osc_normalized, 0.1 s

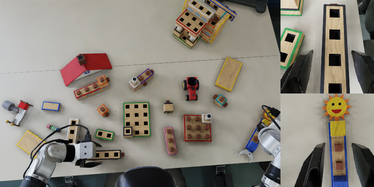R 204 -423 64, 40 -34 -86, -68 -73 -3, 36. L 162 146 37, -3 -72 -69, -100 3 2, 52. Camera 69 12 950, 31 -2 -95, -8 -100 0

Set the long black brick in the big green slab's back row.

[0.000, 0.000, 0.000, 0.000, 0.000, 0.000, 0.12, -0.002, -0.008, -0.007, 0.000, 0.000, 0.000, -0.24]
